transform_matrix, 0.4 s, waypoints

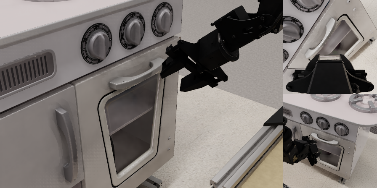R 242 43 269, 76 8 -64, -48 -60 -64, 38. Camera -29 448 510, 56 -66 -49, -76 -65 0
matrix: 0.440 -0.477 0.761 0.242 -0.794 -0.602 0.083 0.043 0.418 -0.641 -0.644 0.269; gripper: 0.038

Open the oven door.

matrix: 0.163 -0.440 0.883 0.251 -0.966 -0.252 0.054 0.049 0.199 -0.862 -0.466 0.265
